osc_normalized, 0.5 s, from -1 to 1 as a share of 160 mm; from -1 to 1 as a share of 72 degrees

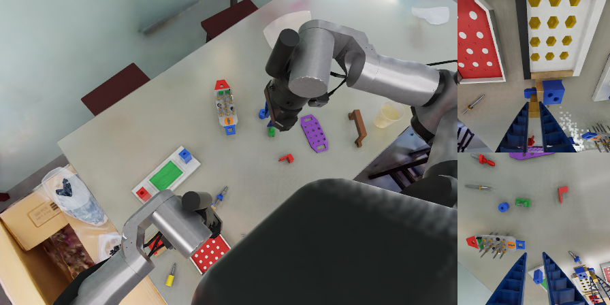R 350 -310 191, 15 5 -99, -87 47 -11, 22. L 283 -57 66, 6 -25 -97, 100 -1 6, 14. Camera 142 -1 886, 28 -23 -93, -64 -76 0

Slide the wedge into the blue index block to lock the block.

[0.000, 0.000, 0.000, 0.000, 0.000, 0.000, 0.57, 0.002, 0.000, -0.034, 0.000, 0.000, 0.000, 1.00]
